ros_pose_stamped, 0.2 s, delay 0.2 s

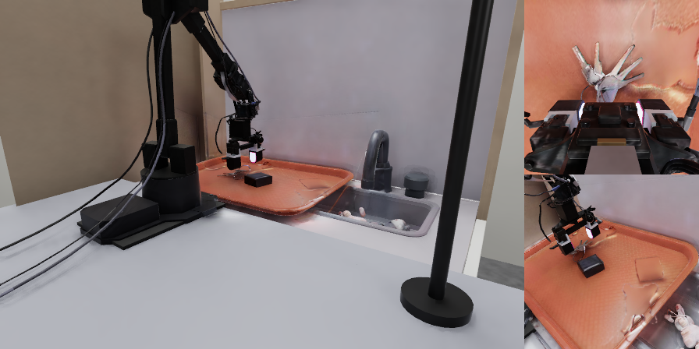R 255 39 46, 2 -1 -100, 100 -4 2, 48. Camera -368 -502 257, 75 59 -29, 62 -79 -1
pose: {position: {x: 0.2551, y: 0.0391, z: 0.0463}, orientation: {x: 0.721, y: 0.693, z: 0.002, w: 0.012}}
gripper: {position: 0.0481}

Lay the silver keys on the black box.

pose: {position: {x: 0.2510, y: 0.0376, z: 0.0235}, orientation: {x: 0.717, y: 0.697, z: -0.006, w: 0.009}}
gripper: {position: 0.0062}
